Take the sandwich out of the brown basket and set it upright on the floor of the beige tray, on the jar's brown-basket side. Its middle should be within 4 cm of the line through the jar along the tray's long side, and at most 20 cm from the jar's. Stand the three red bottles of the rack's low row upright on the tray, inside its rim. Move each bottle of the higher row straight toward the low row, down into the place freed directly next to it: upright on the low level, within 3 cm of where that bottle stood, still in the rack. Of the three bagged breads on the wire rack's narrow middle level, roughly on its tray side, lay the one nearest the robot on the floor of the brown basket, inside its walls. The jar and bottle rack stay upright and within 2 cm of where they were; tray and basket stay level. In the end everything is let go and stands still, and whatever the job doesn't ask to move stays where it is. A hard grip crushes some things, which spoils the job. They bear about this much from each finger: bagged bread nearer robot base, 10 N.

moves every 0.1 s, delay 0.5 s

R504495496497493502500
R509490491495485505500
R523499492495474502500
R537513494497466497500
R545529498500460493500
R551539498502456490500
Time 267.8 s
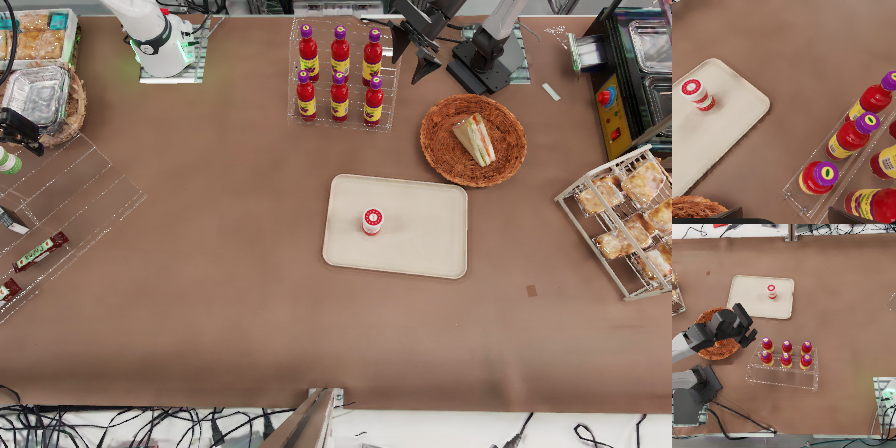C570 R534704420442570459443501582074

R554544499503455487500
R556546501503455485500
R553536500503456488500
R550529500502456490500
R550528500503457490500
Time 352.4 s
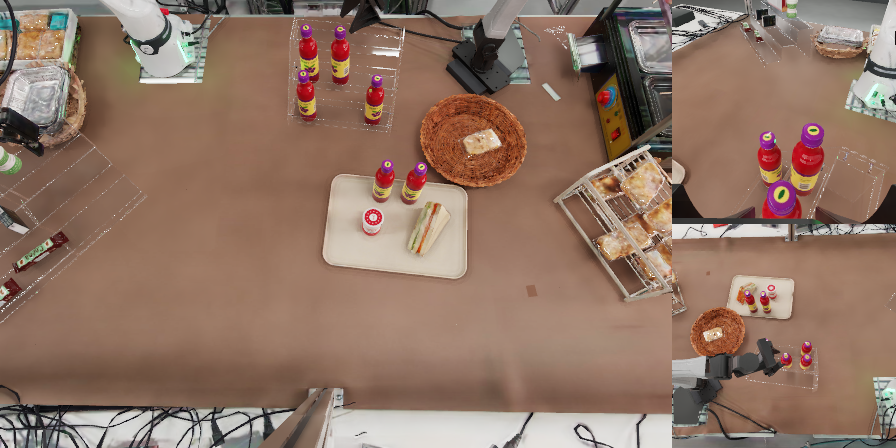C570 R499697450418545464460500592052

R497505498
R496502498
R496502498
R496502498
R496502498
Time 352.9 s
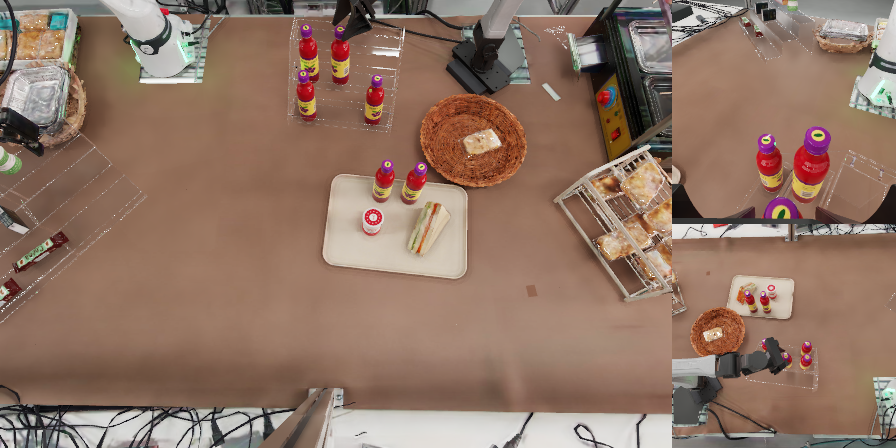C570 R495701449419547464460501592052

R496501498
R497499498
R497497498
R498496498
R498497499
R498497500
R499498501
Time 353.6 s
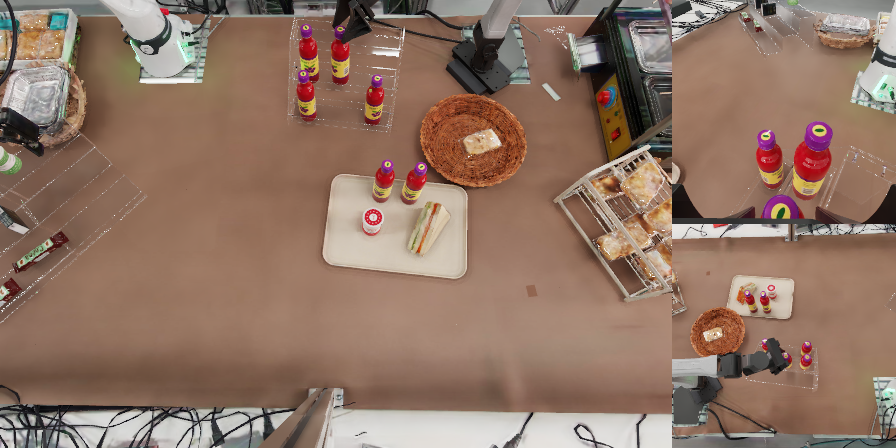C570 R495703449420549464460501592052

hold
hold
hold
R500500501500501500460
R500500501500500500460
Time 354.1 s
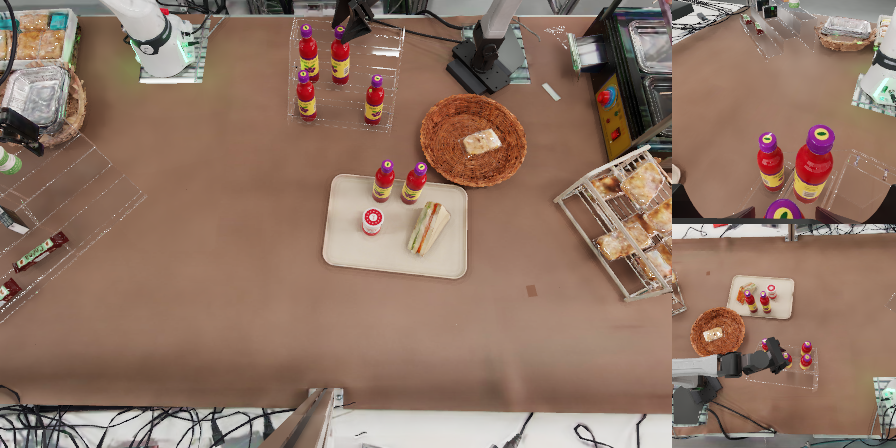C570 R494702448420547464459501591052

R500500500500500500461
R500500500501500500476
R500500500501500500476
R500500500501500500476
hold
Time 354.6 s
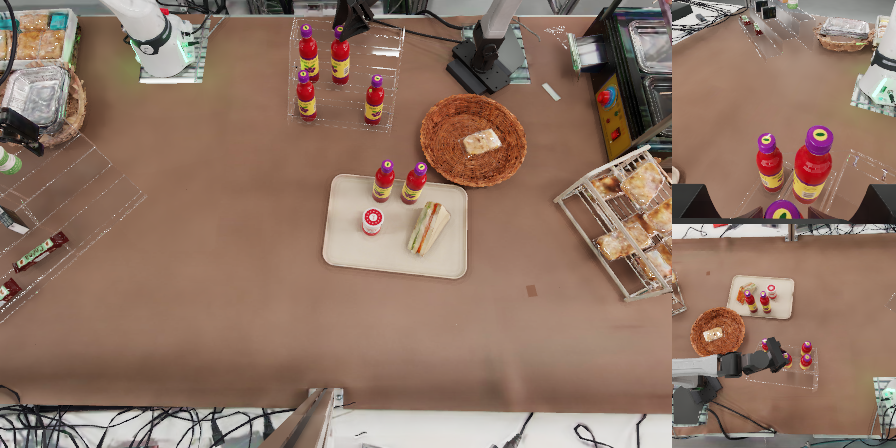C570 R494702448419547464460501592032

hold
R500477500500500503490
R499454500500499505490
R499441501500500506490
R497431501500500507490
R496439495499503507490
R496454489498506505490
R493468466497506505490
R488473448495505506490
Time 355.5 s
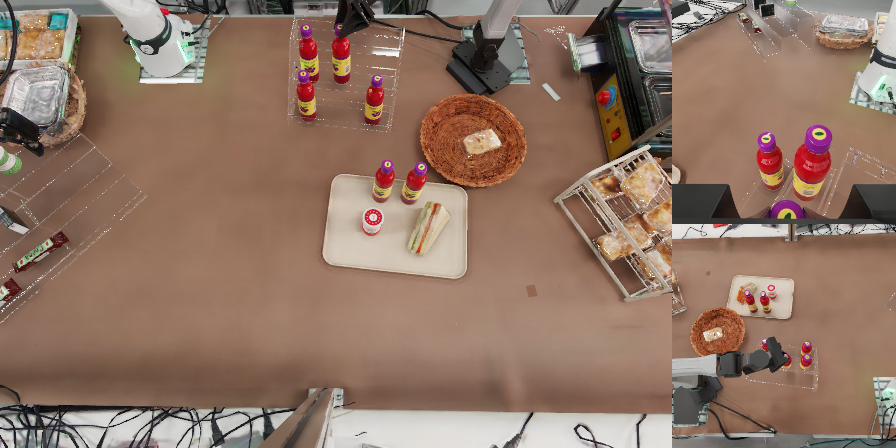C570 R495699448420548465461501592025

R488476441494503507490
R487474444493502509490
R490487469494502510490
R491499488494502512490
R492513505495501512490
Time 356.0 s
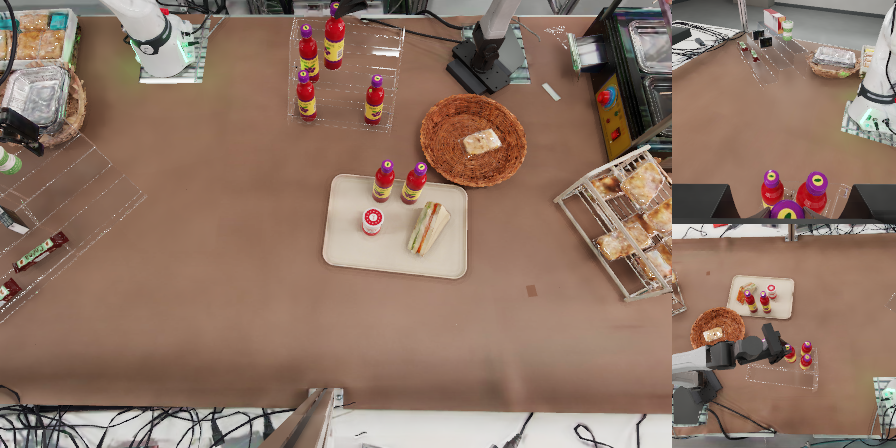C570 R492682441415542467463498593025

R495524515497499510490
R495514517497499511490
R492498516496500514490
R490491506495499515490
R489494499495498514490
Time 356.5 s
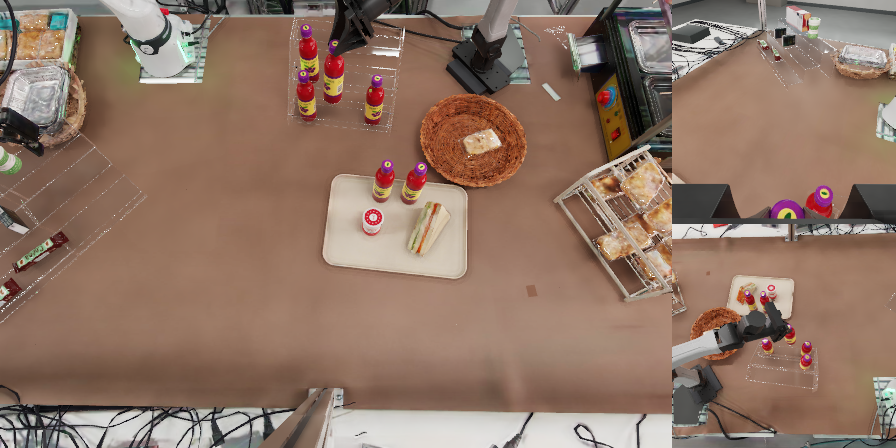C570 R492690422417542463459500591025

R490492497495497513490
R490492498496497511490
R490489498496498510490
R490489499497498509490
R496500501499498504490
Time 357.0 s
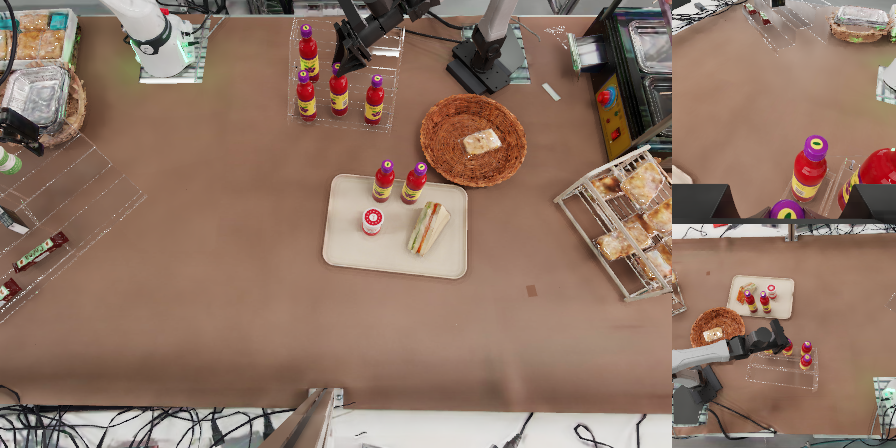C570 R493714428419549467462500593025

R502512503500498498490
R502510502500498498490
R499504502
R499500501
R499499501
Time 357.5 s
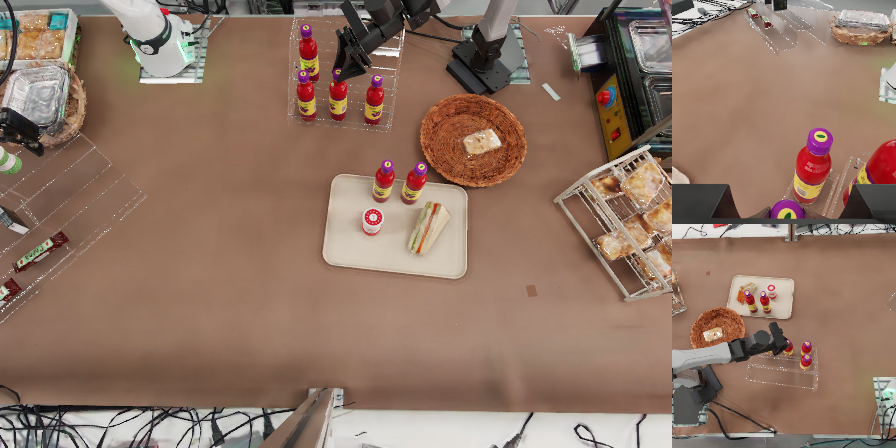C570 R493718428418546466461500592025

R499500501
R499500501
R499500501
hold
hold
hold
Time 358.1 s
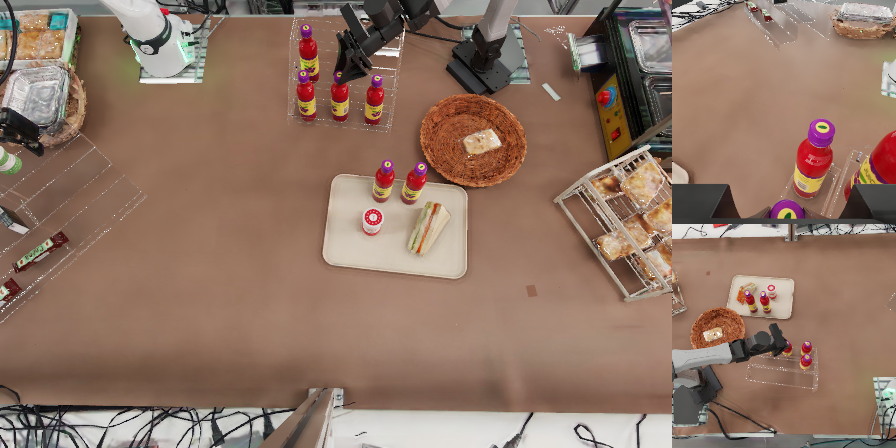C570 R494721428419548466461500592025

hold
hold
R499500501500500500529
R499500501500500500529
R499500500500500500528
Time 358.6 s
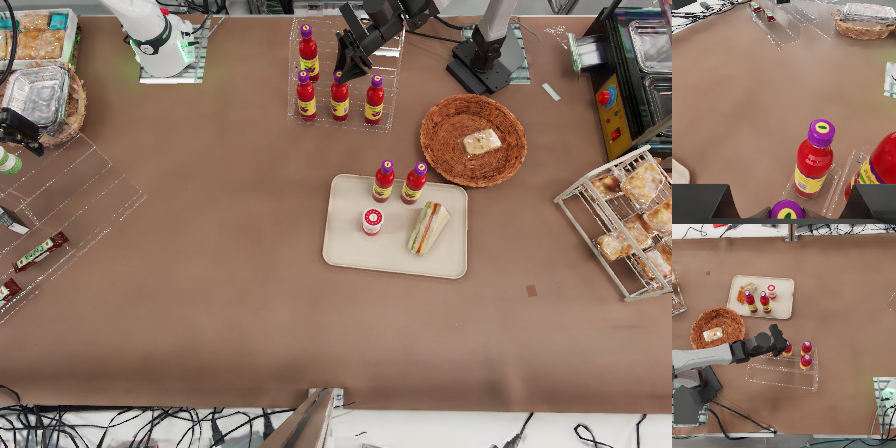C570 R494721429420547464460501592025

R501501500500500499508
R501502500
R502502500
R502502500
hold
R500479500500501501500
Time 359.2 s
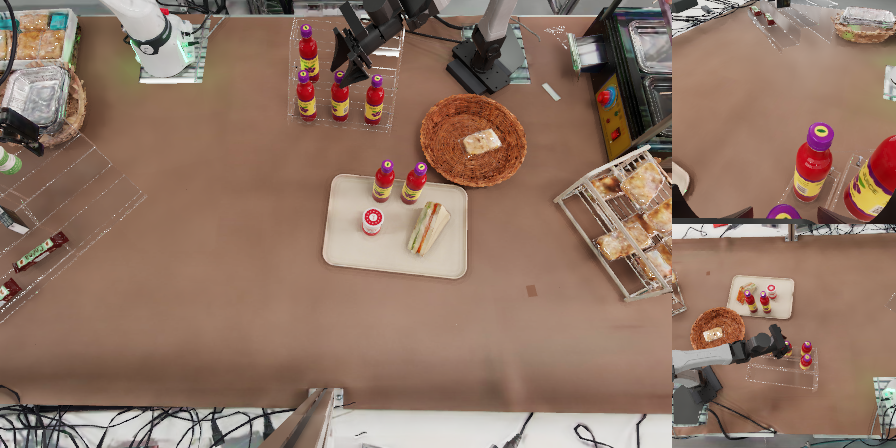C570 R493720429419546464460500591055

R499457501499501504500
R497446502498506505500
R495439504497511507500
R489451506496519508500
R483465506494526508500
R482480504494531507500
R480488504494535506500
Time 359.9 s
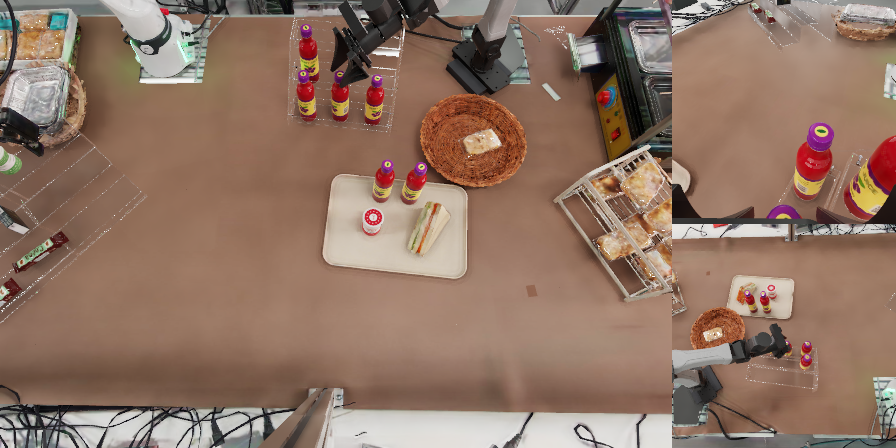C570 R493718429419547464459501591054

R481497504496537504500
R484501506497537502500
R485497505497533503500
R488494504498529503500
R490490501498521503500
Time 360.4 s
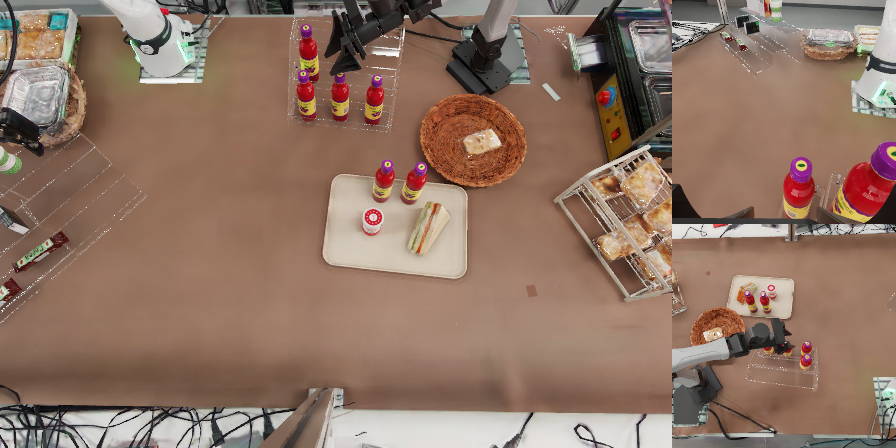C570 R488708429411541481479501598054

R492487498498515504500
R501502502500508499500
R508517507503504495500
R509519506504502494500
R508517506503502495500
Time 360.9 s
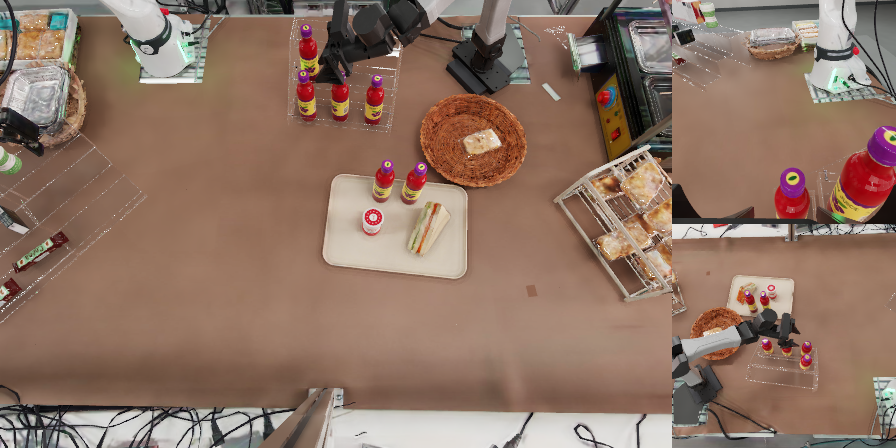C570 R481711427409540511513502599054

R507513505503502496500
R506509504502502497500
R505508504502502497500
R505508504502502497500
R505507504502502497500
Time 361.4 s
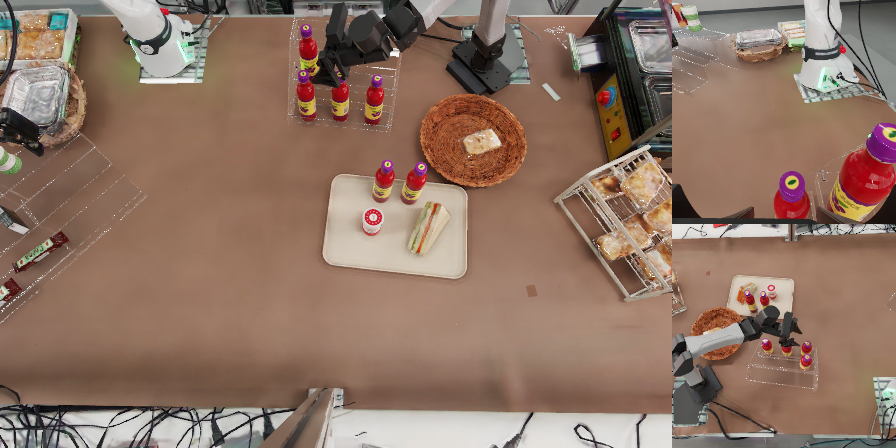C570 R480712427410540517519502598054

R504506503502502498500
R503504502
R501502500
hold
R500499497
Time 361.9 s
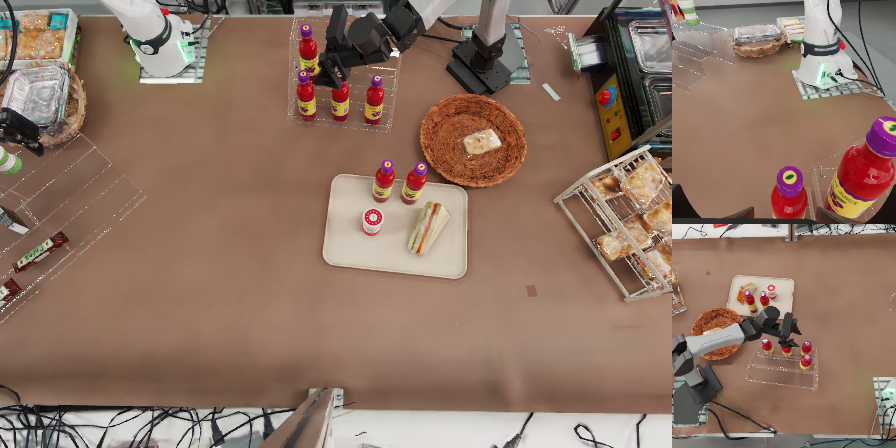C570 R481714428411541518520501598054

R500498497
R500498497
R500498498
R499498499
R499498499
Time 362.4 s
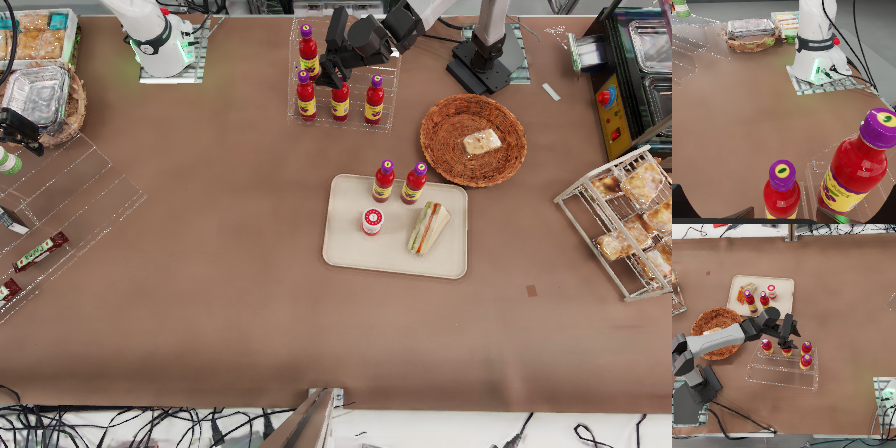C570 R482716429412542520522498598054

R499498500
R499498500
R499498500
R499498500
R499498500
R499498500
R499498500
R499498499
R484486497497499505500
R469473494494498511500
R460477496494498511500
R456483499495498510500
R460488504497499508500
R464490504498499507500
R484506505501498500500
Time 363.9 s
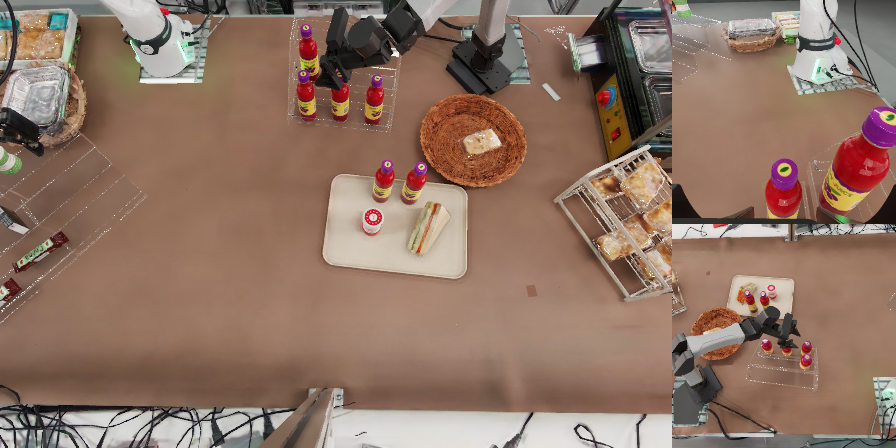C570 R481715428412542520521499598054

R501522506503498494500
R505518504503498494500
R505517504503498495500
R504513503502498496500
R503512503502498496500
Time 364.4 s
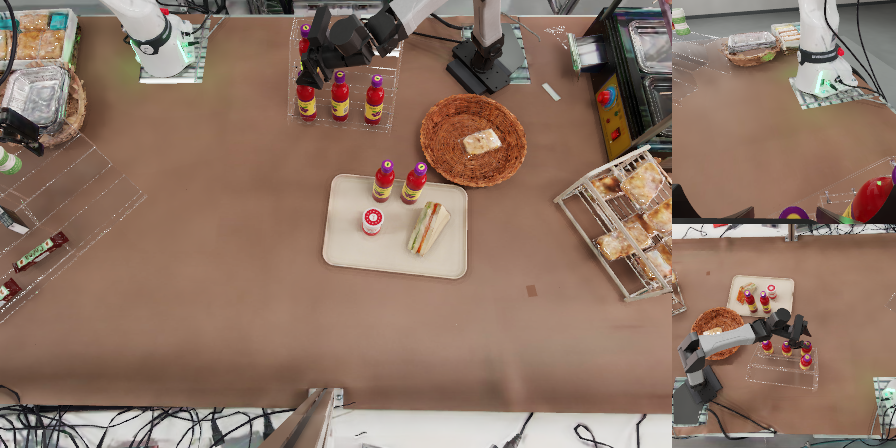C570 R470716429410538520523503597054

R502510502502498496500
R502509502502498497500
R502509503502499497500
R501508503501499497500
R500505503
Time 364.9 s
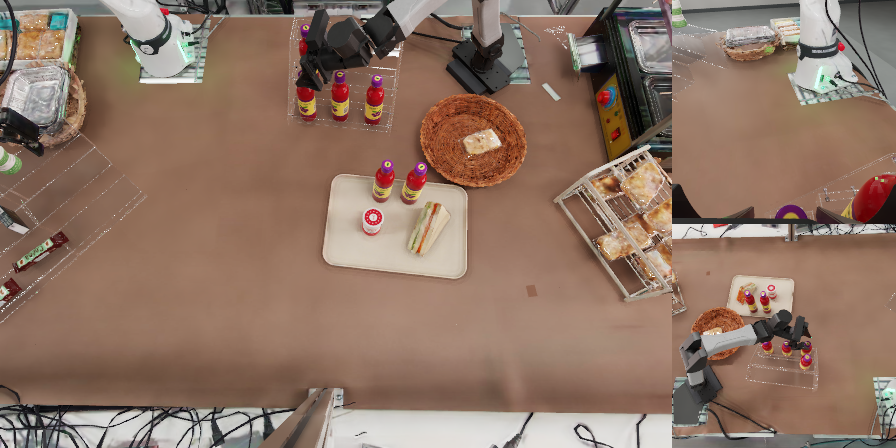C570 R470718430411540520523501597054

R500502502
hold
hold
hold
hold
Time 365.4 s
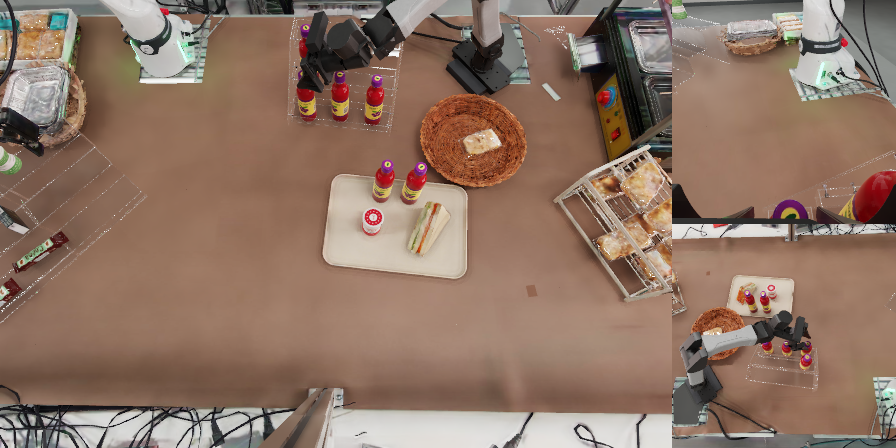C570 R470720430411542520521499598054

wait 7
R500499499500500501460
R500498499500500501460
R500499500500500501460
R499499501500500501476
R499499500500500501476
R500499500500500501476
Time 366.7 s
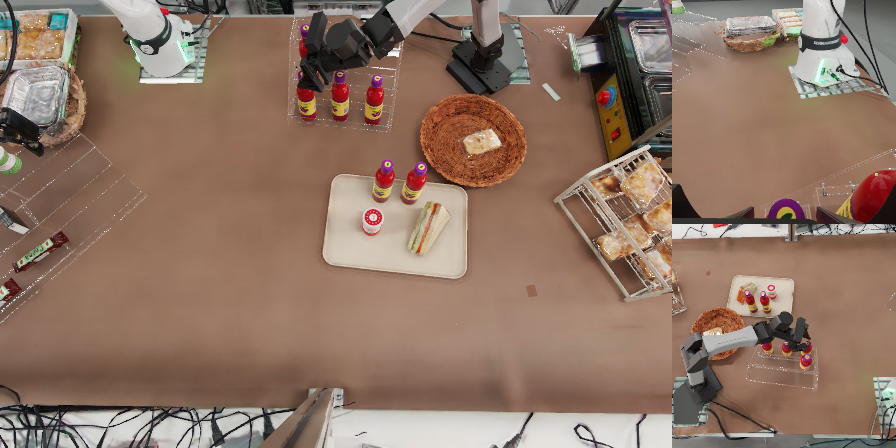C570 R470721431412543520521499598047

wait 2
R498469499498500504490
R496439499497500508490
R497425499497500508490
R498413500496501509490
R502412492494502512490
R509420486494502512490
R523444468495499509490
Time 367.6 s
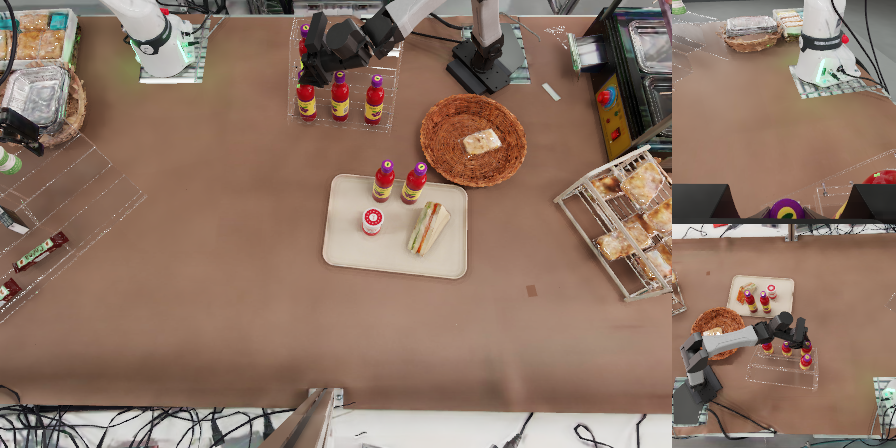C570 R470721431412543519521499598025

R534463450496496506490
R537467432495494506490
R536466425494493507490
R535464427493493507490
R532462431493494508490
